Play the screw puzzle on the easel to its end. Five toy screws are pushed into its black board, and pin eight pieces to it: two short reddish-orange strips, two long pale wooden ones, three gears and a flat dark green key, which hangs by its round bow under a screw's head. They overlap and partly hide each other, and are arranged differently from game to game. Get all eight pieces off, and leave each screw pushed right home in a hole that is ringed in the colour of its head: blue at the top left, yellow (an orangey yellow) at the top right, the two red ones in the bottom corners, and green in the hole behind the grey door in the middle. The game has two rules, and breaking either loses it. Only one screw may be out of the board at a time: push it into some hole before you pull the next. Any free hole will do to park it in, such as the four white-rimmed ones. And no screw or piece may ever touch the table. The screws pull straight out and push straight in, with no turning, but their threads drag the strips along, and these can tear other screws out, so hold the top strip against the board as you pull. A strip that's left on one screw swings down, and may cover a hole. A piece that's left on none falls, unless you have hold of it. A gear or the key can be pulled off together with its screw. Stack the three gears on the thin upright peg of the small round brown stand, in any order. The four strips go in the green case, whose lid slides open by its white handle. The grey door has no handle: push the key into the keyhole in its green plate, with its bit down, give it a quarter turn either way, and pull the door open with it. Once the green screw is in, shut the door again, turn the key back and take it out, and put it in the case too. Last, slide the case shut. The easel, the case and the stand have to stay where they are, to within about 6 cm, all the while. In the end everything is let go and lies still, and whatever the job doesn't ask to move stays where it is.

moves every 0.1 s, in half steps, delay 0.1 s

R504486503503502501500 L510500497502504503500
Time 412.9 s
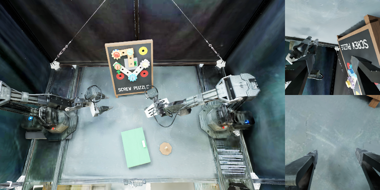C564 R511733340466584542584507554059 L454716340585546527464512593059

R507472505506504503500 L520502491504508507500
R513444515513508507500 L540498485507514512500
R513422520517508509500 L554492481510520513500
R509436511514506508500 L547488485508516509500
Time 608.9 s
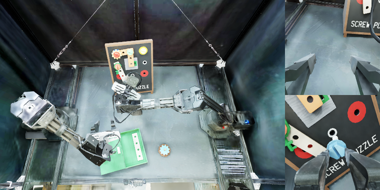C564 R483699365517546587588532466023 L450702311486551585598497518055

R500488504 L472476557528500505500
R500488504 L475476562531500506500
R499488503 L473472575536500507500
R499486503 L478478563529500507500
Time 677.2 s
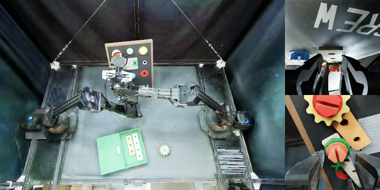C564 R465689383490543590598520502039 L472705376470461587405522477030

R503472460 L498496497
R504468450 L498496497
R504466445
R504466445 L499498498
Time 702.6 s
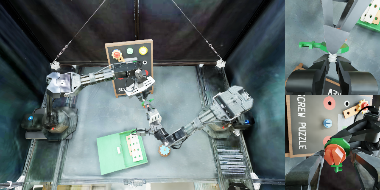C564 R503694331453512588492401509039 L500698335511598481416499446007

R498500497498502501516 L506500490
R493500492498502501516 L507500492
R494500494498502501514 L507500492
R497502495 L507498492
R502502492 L507500492
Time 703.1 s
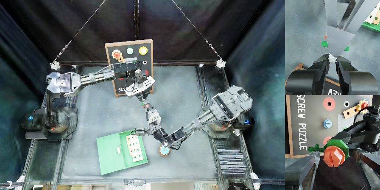C564 R502694331454512588493401510054 L500698335511598481416499446007

R504504491 L507500492
R507504484500500504500 L507500492
R511506478503498510500 L506500490
R512508477504500523493 L507498492
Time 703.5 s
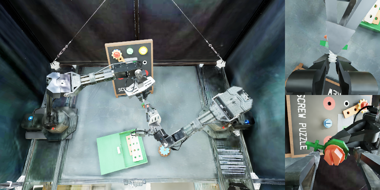C564 R503694329454511588495401510054 L500698335511598481416499446007

R513510479505500534493 L507498492
R511510487504500523500 L505502493
R509508488506500522500 L507498492
R509508488506500527500 L507500492
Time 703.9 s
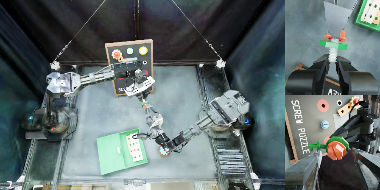C564 R504695326453502588513401508047 L500698335511598481416499446007

R509508488505500525500 L507500492
R508506489504500519500 L506500490
R506504490503500514500 L507500492
R502502492503500510500 L507498492
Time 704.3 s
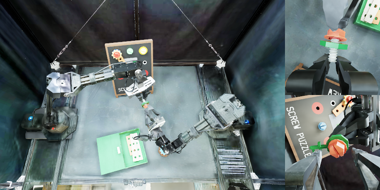C564 R505695325454493588527404507047 L500698335511598481416499446007

R502500495 L507500492
R503500496 L507498492
R503502496 L507500492
R503500498 L507500492
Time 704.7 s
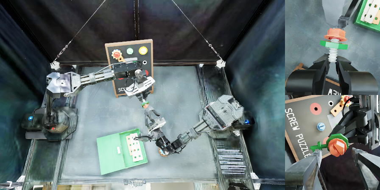C564 R505695324454491588530405505047 L500698335511598481416499446007

R504500500 L507500492
R503498501 L506500490
R503498501 L506500490
R504498500 L505500493
R505500502 L507500492
R505500502 L505498493
R505500502 L505500493
R504500500 L504500495
R504500500 L504498495
R505500502 L505500497
R504498500 L504498495
R505498502 L505500497
R503500501 L503500498
R503498501 L505500497
R504498500 L503500498
R504498500 L504500495
L504500495
R505498502 L504500495
R504498500 L503500496
L503502498
R503498501 L504500495
R504498500 L503500496
R504498500
R503498501
hold
R505498502
R502500503512506505500
R499504507525514509500
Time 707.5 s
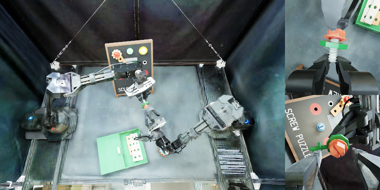C564 R505695325454490588530405504047 L501698334511597480416499446007

R497504506525512509500
R500500509517510506500
R500498509507506505479
R500500504504504503479
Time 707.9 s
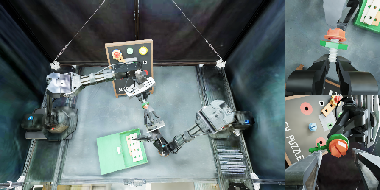C564 R505696325459477588533406491043 L501698334511597480416499446007

R499500503501502502488
R498502505
R498502505
R500502504
R499496510
R498490517
R495492519
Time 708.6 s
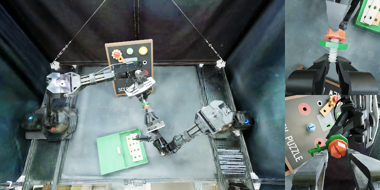C564 R505695325459476588534407490027 L501698334511597480415499447007

R496492521
R501492518
R501490513
R501490513498504501473
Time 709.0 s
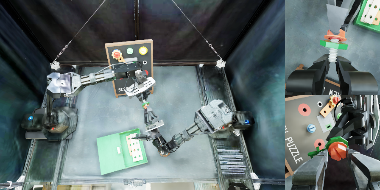C564 R504695326459475588534407490027 L501698334511597481416499446007

R502492515498504501473
R501492513498502501478
R502492515498502501478
R501494513498504501478
R502494515
R501494513
R501492513 L503498496
R501494513
R502494515
R501494513 L502500495
R501494513
R502494515
R501494513
R501494513
R501494513
R501494513 L502498499500500500514
R501494513 L499496498500500500514
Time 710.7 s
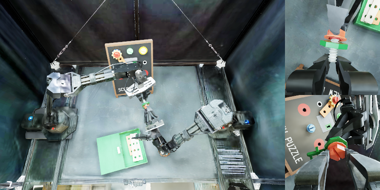C564 R504695326459475588535407490023 L501698334511597481416499446008

R501494513 L503500496504500503510
R501492511 L499510498507502508500
R501492506 L497518499509502511500
R503492505 L496514505508502509500
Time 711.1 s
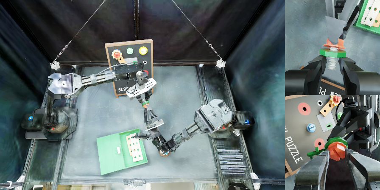C564 R504695327460476588534407490023 L502698332511598481415499448019

R501492506 L497508504512502509500
R503492505 L497506499515504510500
R501492506 L499504494518506511500
R501492506 L500506488518508513500
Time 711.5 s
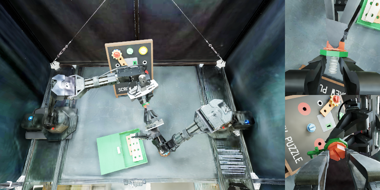C564 R504695327460476588534407490023 L503699332507599487414499450019

R501492506 L502508483518508513500
R501492506 L503508480518508513500
R501492506 L504506475518510511500
R502492508 L505506472516512512500
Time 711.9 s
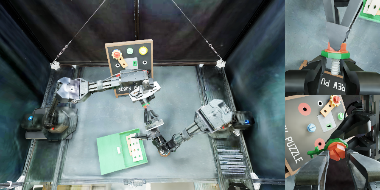C564 R504695327460476588534407490023 L503699332500600499412499453019

R500492509 L506506469512510509500
R500490509 L503506469511510508500
R500490512 L500500500500500500500
R499490510 L500500500500500500500
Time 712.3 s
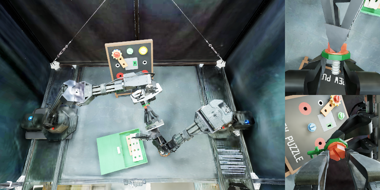C564 R504696326460476588534406490023 L503699332496600504411499455019

R500492512 L499500498
R499490510
R500490512 L498498497
R500490512 L497496502502500499538
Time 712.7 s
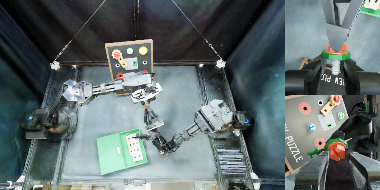C564 R505696326460476589534406490023 L504699332496600503411498455019

R499490510 L495496503502502499538
R501492511 L491494500501502502525
R501490511 L489494497502500503507
R502492512 L490492499
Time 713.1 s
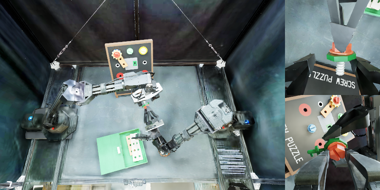C564 R504695326459476588534407490023 L504700333498600504411500455056

R502492512 L490492499
R501490511 L494498497500500504500
R501492511 L495500496499500507500
R502492512 L497500490500502512500
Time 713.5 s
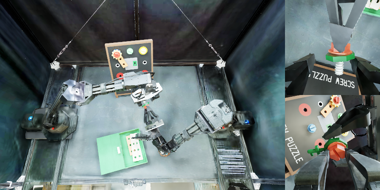C564 R504695326459476588534407490023 L504699333497600503411499455057

R501492511 L497502486499500514500
R502492512 L498498480496500514500
R502492512 L500498479497502511500
R502492512 L501496477496500514500
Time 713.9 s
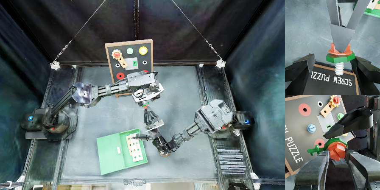C564 R504695326459476588534407490023 L504699332490599502411492454057

R501492513 L499498478498502508500
R502494515 L497500479
R501492518 L498498480
R501494518 L498498480
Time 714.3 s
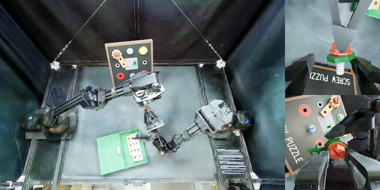C564 R504695326459476588534407490023 L504699332487599501412489454058

R502494515 L498498480
R501492518 L497500483
R502494515 L498500480
R503494517 L498500480
R502492515 L499500482
R503492510 L498500480
R505494504 L498500480
R509500491497502499490 L499500482
R513506479499502498490 L499500482
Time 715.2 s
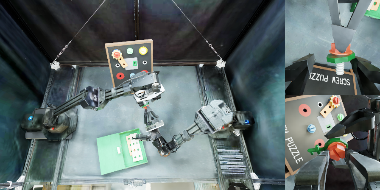C564 R504695325459476588534407490023 L504699331487599500412488455058

R514502467 L498500485
R514500464 L497498495
R515502462 L495498507
R515504462 L495498512
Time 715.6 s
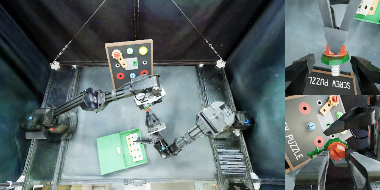C564 R507695321460476588534407491023 L505699327488599500410489457058

R512506464501498497490 L495498512
R510506465 L495500512
R492504470 L495498512
R477502476 L494500510
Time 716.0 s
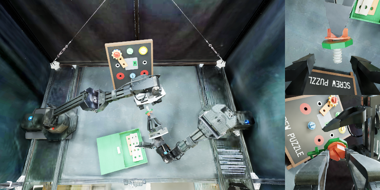C564 R508695316459476588534406491023 L505699327487599500410489457058

R465502478 L494498510
R464502481 L498500508
R472502486 L498498508
R475502489 L498500508
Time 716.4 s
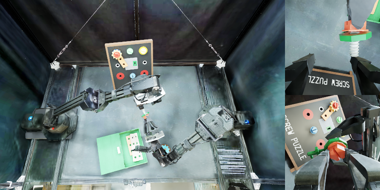C564 R503695312458476588534406491023 L505699328487599500411488457058

R477502492 L498498508
R479502491 L498498508
R481502495 L499502507
R485504494 L498500505
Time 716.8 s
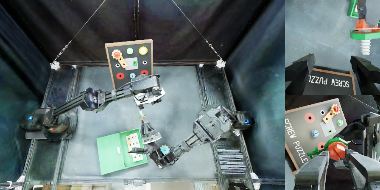C564 R500695310458477588534406491023 L504699328486599501411488456058

R485502494
R484502495
R486502496
R493502499
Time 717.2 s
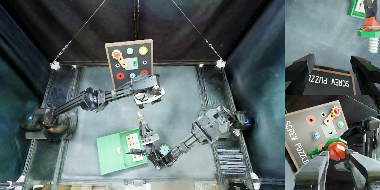C564 R497695309458477588534406491023 L504699328486599501411488456058

R496502500
R498502501
R499500498
hold
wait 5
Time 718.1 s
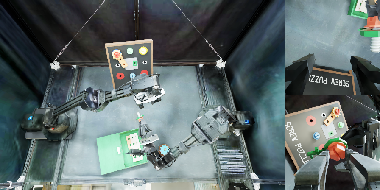C564 R497695309458477588534406491023 L504699329486599501411488456058

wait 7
L500508500
L497514499
L490524499
L487522498
L473514497501500493500
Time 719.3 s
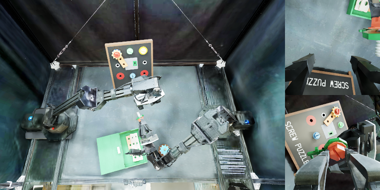C564 R497695309458477588533406491023 L503703329484599500411486456058

L463514495
L468512495
L472504495
L476502498
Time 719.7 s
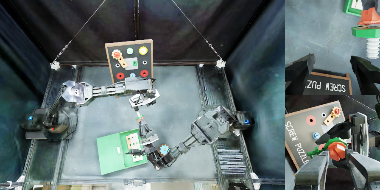C564 R497695309458477588533406491023 L498706328486599500411487456058

L479500496
L483500498
L484498495
L483498498
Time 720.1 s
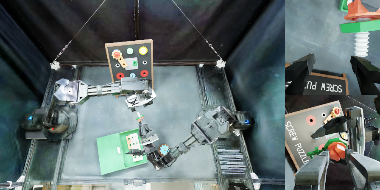C564 R497695309458477588533406491023 L494707328486599500411487456058

L485500497
L487500498
L494500497
hold
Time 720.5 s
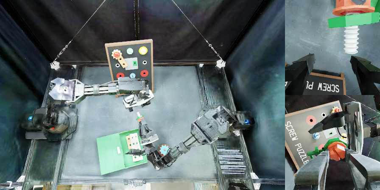C564 R497695309458477588533406491023 L491707327486599500411488456058

hold
hold
L502488495501500497500
L503476489502500495500
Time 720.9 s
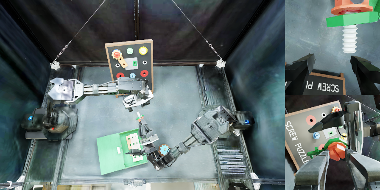C564 R497695309458477588533406491023 L491707327486599500411488455058

L501466481502500495500
L500458475502500495500
L502452467501502493500
L504448466501502490500
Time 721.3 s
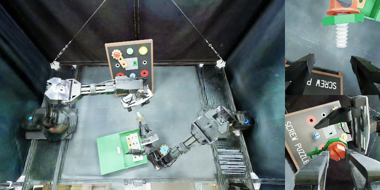C564 R497695309458477588533406491023 L490702326488599501412490453058

L509464463501502493500
L512482464
L516498463
L518504467
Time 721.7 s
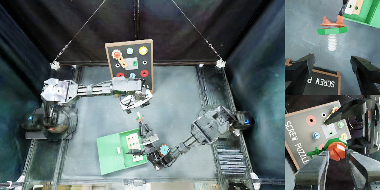C564 R497695309458477588533406491023 L491696321492600501412493453058

L516506471
L515512473
L514514476
L513516474
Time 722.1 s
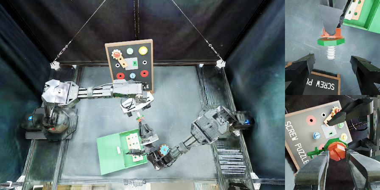C564 R497695309458477588533406491023 L492696318493600501412494453058

L511514478
L513512482
L510510485
L508510489
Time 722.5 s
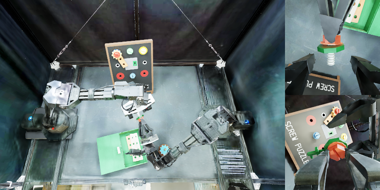C564 R497695309458477588533406491023 L493696316493600501412494453058

L505508493
L504506495
L504506495
L506506494
L506506494
L507508492
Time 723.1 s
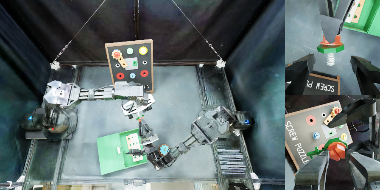C564 R497695309458477588533406491023 L493696316492600501412494453058

L507506492
L505506493
L505506493
L506506494
L507506492
L504508495
L504508495
L503508494
L504508495
L504508495
L504508495
L504508495
L504508495
L504508495
L504508495
L504508495
L503508496
L504508495
L503508494
L504508495
L503508494
L507514487500504504500
L509518479498504505500
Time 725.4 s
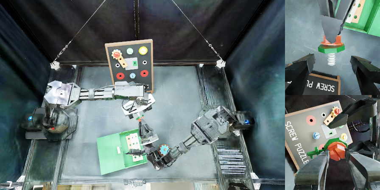C564 R497695309458477588533406491023 L494696316492600501412494453058

L510520476498504505500
L509518479498504505500
L510514481498502505500
L510512481498500505500
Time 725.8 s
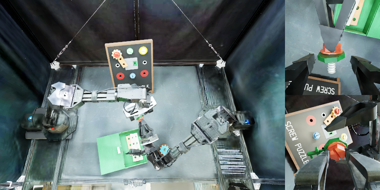C564 R497695309458477588533406491023 L494698313490599500411491455058

L509512483
L507512484498500505500
L507508484498500505500
L505510488
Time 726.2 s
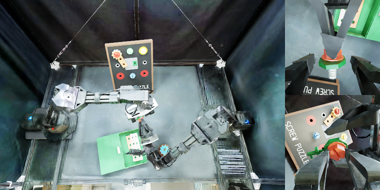C564 R497695309458477588533406491023 L496699312488599500412489454058

L503506489
L504508491
L504506491
L503508494
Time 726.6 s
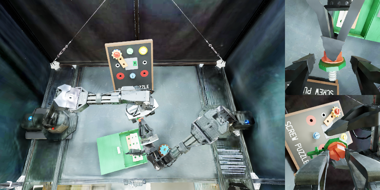C564 R497695309458477588533406491023 L496699311486599499412488454058

L502506492
L503508494
L502506492
L502506492
L502506492
L502508492
L502506492
L503506496
L503506496
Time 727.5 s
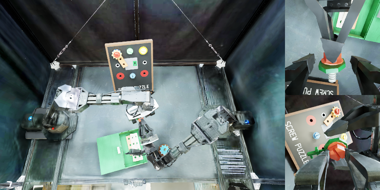C564 R497695309458477588533406491023 L496699311486599499412487454058

L503506496
L501506497
L503504496
L503506496
L503504496
L501506497
L501504497
L501504497
L502504495
L501506497
L501504497
L500506496
L503504496
L497498502498500501500
L494492506498498501500
L497494506
L497494506
L498494505
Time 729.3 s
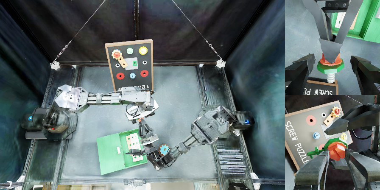C564 R497695309458477588533406491023 L495699310485599499412486454058

L498494505
L500494504
L499494507
L500494504
L498494505
L499494507
L499492507
L499494507
L499496507
L499494507
L499494507
L499494507
L498494505
L499494507
L499494507
L501494506
L499494507
L499494507
L499494507
L499494507
L501494506
L499494507
L500494504
L498496505
L500494504
L500494504
L502492508500500496460
L503490514500498496460
L501492511500500496460
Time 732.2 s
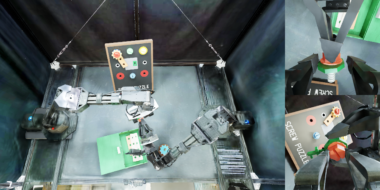C564 R497695309458476588533406491023 L496699311486599499412487454040

L498494508501500497461
L498496505500500500461
L498494505500500500461
L498496505
